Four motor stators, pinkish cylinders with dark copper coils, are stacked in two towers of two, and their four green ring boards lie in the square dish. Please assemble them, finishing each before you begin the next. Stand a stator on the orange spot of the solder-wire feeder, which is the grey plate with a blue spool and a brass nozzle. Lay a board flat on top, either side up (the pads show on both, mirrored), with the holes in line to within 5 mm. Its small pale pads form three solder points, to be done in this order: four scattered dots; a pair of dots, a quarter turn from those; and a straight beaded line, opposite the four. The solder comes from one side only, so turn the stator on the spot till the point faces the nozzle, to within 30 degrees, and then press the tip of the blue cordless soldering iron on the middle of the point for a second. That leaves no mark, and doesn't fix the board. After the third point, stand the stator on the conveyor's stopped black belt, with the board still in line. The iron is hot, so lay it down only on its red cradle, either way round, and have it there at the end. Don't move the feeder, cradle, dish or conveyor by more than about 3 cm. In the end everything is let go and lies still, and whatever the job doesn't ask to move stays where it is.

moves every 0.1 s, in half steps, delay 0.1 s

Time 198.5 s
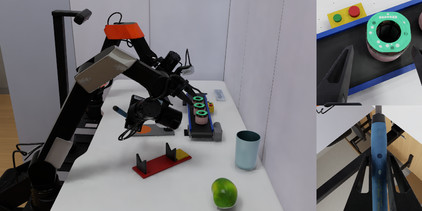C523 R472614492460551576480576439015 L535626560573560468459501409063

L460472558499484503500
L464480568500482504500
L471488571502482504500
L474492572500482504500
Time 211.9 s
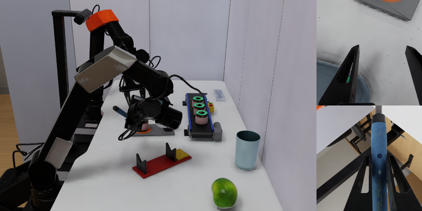C523 R472614492460551576480576439015 L478628544517590459407500462050

L516500558512528503500
L516502558512528503500
L516508552512526503500
L515510546512522502500
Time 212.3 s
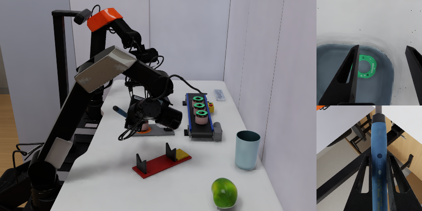C523 R472614492460551576480576439015 L479628555506593463401501486050

L511510532507514501500
L510512524505508502500
L509512520504508500500
L508514518504506500500
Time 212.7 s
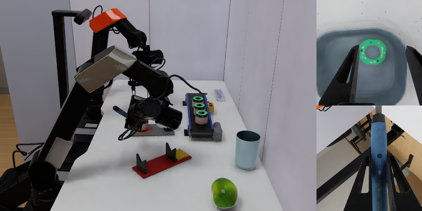C523 R472614492460551576480576439015 L481630561501595468400501497050

L506512515503504501500
L505510511503504501500
L504510509
L504514509
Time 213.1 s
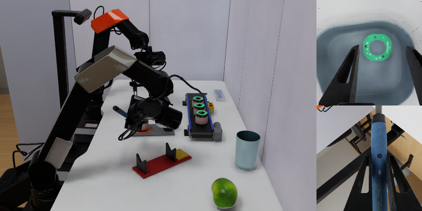C523 R472614492460551576480576439015 L482631563500595469400501502050

L504514509
L504510505
L503504501
hold
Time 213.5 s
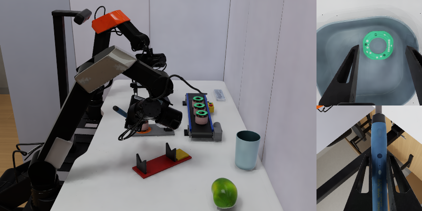C523 R472614492460551576480576439015 L482633564500595470400500502050

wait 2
L504514505
L505524507
L503522507
L502520506
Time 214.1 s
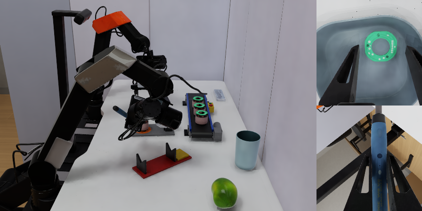C523 R472614492460551576480576439015 L483636565500595470400500501050

L502518504
L502518504
L501512502
L501512502
